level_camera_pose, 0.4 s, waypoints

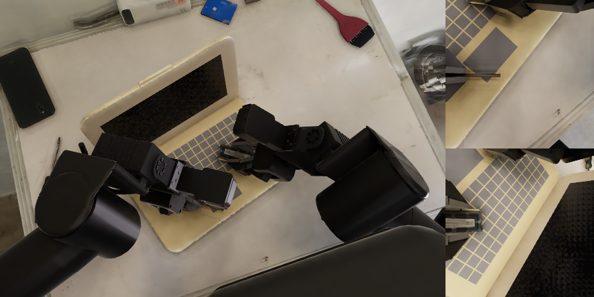R 30 718 187, -61 77 18, 29 1 96, 28. L -54 719 104, 33 94 -11, -29 -1 -96, 4. Camera 756, 0 96 27, 100 0 0
R508680297439577518529501596028 L486680276533594489471499404004

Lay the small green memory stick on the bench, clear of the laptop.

R516673298438576518529500596018 L479673272533594490472500404000
